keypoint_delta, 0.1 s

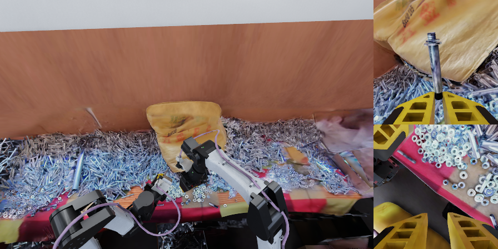R 8 732 328, -33 93 -16, 76 37 53, 21. L -103 764 394, 30 15 94, 84 43 -33, 7. Camera 1189, 1 73 69, 100 -1 0

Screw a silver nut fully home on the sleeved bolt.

R487518493510505496507504515 L477502514472497509483503501
